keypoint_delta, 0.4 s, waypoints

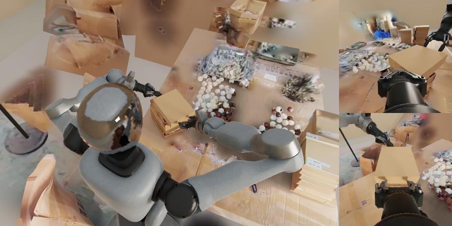R 79 1039 778, -40 65 64, 85 0 53, 71. L -43 1032 956, 90 44 -4, -7 7 -99, 0. Camera 1273, 0 78 62, 100 0 0

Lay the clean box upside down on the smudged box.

R484497522501496504493495500 L496503515499501498499501498
